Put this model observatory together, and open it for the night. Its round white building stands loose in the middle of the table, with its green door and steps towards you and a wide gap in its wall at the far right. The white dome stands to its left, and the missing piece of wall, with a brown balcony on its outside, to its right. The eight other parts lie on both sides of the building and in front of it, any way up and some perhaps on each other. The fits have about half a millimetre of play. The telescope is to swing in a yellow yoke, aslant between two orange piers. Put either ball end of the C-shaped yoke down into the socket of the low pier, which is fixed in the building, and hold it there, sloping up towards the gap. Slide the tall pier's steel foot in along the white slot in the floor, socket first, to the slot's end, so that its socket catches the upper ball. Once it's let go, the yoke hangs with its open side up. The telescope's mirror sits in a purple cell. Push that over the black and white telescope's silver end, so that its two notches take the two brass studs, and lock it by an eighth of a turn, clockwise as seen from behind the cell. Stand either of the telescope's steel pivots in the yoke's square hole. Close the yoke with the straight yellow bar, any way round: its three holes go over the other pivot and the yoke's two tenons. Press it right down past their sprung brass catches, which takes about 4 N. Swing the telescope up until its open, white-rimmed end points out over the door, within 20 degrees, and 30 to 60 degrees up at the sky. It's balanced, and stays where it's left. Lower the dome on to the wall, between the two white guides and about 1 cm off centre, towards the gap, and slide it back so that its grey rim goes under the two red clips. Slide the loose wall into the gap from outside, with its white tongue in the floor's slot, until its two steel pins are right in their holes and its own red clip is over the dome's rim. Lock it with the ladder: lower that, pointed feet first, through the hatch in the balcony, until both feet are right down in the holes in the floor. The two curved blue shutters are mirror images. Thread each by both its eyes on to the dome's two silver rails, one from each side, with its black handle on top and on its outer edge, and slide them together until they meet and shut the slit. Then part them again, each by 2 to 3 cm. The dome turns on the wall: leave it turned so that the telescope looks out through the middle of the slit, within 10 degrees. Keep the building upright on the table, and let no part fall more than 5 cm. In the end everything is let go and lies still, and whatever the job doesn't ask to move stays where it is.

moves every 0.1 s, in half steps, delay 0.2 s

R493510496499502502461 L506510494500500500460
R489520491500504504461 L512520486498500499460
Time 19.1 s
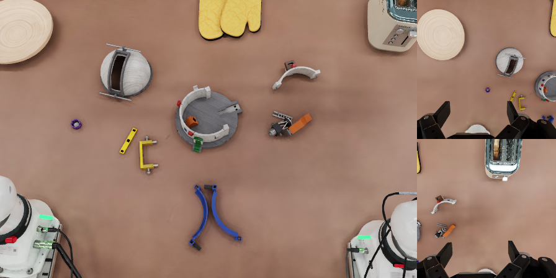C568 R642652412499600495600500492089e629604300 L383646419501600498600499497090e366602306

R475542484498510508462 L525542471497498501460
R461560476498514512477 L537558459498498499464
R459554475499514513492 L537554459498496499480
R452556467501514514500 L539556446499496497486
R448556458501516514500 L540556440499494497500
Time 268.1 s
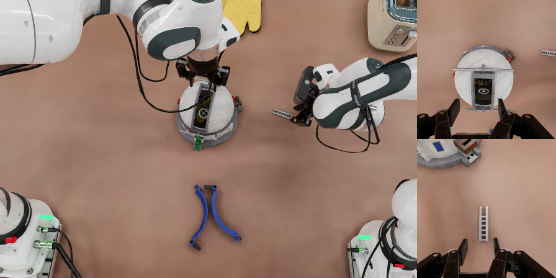C568 R571767382465593512534501594046e635616325 L496718379501600501597500477065e395614323

R490514510
R490514510
R489512512
R490510510
R491506511
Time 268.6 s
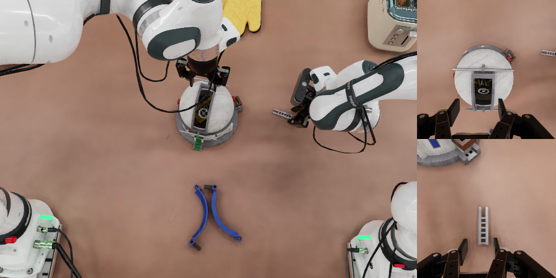C568 R569770383465593512534501594046e634619328 L496718379501600501597500477065e395614323

R494502511
R495498509
R497496510
R498494508
R497496505
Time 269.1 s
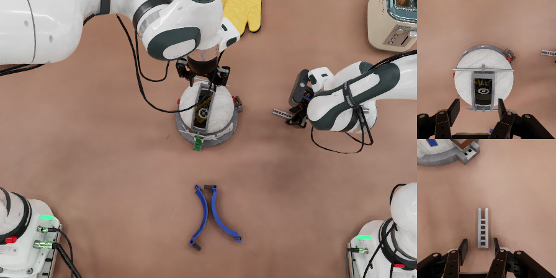C568 R568772383464593512535501594046e633620330 L496718379501600501597500477065e395614323

hold
hold
hold
hold
R502500496
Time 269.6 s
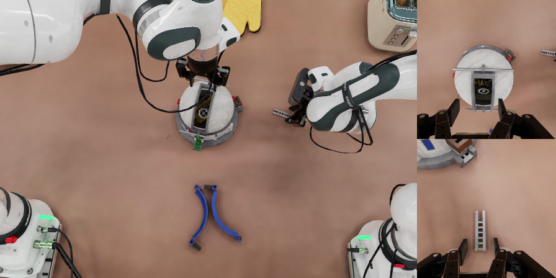C568 R568771384464592514536500593046e633620331 L496718379501600501597500477065e395614323

R502500496
R502500496
R502500496
R502500496
R502500496
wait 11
R502498501500500500460
R502498501500500500460
R502498501500500500460
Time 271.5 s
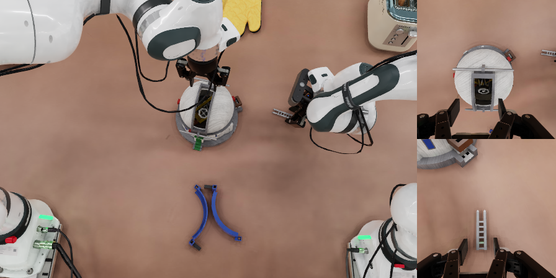C568 R568772384464592514536500593045e633621331 L496718379501600501597500477065e395614323

R502498501500500500470
R502498501500500500483
R500498500500498500483
R500498500500498500483
hold
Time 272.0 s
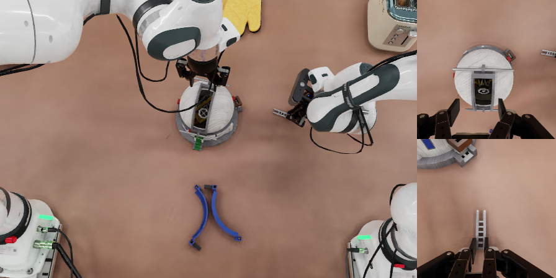C568 R568772384464592514536500593017e633621331 L496718379501600501597500477065e395614323

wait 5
R501496498
R501490498
R501472498
R503454499
R507434499
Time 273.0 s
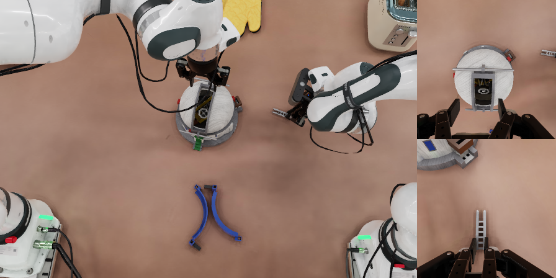C568 R567771384463592514536500593017e634620330 L496718379501600501597500477065e395614323

R514420499
R518426496499502493490
R521438495499504493490
R519462495499504493490
R515480497501506494490
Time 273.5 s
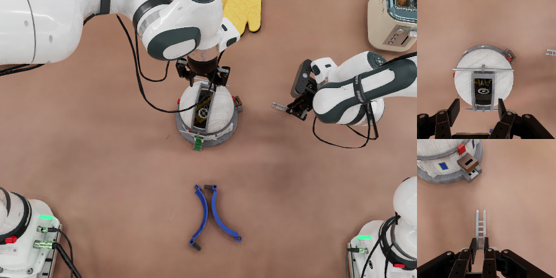C568 R566760384461591512534502594017e638615322 L496718379501600501597500477065e395614323

R509492500500506496490
R505494503500506496490
R503492506501506498490
R502492508501506498490
R502492508
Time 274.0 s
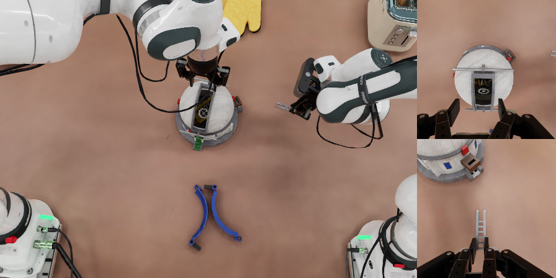C568 R568757383462592512533501594017e637612318 L496718379501600501597500477065e395614323

R501492507
R500494504
R498498504
hold
hold
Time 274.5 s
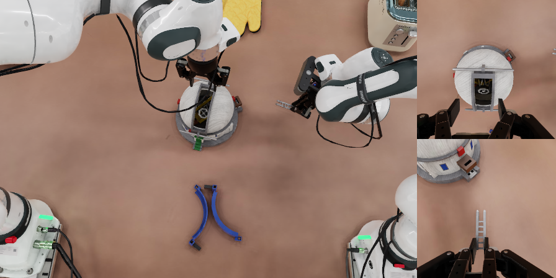C568 R568756384463592514536500593017e636611316 L496718379501600501597500477065e395614323

hold
hold
hold
hold
hold
hold
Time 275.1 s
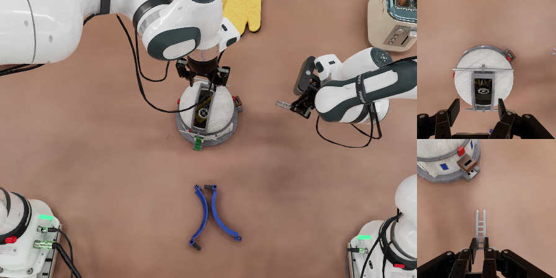C568 R568756384464592514536500593017e635611316 L496718379501600501597500477065e395614323

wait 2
R495498502496504503490 L508494493504498502500
R492496502495506504490 L518488487506496501500
R486494504489514508490 L541478472512490502500
R481492505486520513490 L560470462518486505500
R479494505487518511490 L553472470518488505500
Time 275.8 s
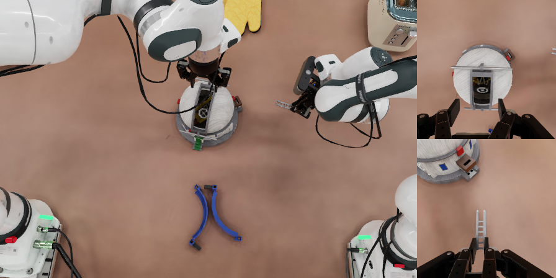C568 R568756384464592513538502593017e635611316 L497717378501600502598500478065e396614323

R475492504485518515490 L560482467519486506500
R471492502483522518490 L564494471519484506500
R468492505480524519490 L570502472521482507500
R465492506479526521490 L578524470521480507500
R464492507479526522490 L582542472521480507500
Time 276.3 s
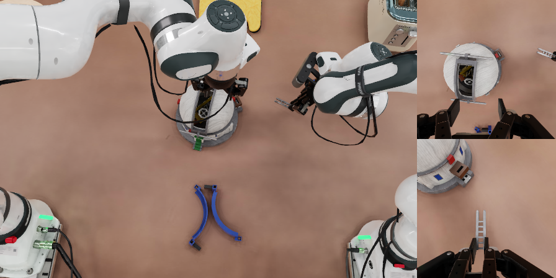C568 R566755384462592510549511586017e635611316 L507712368499599512599503487065e400614319

R464492507479526522490 L581556474522480505500
R464492507476526523490 L575572480522480505500
R464492507476526523490 L570580486522480505500
R466490508477526521490 L566586488523480504500
R467490509477526521490 L558590493525480505500
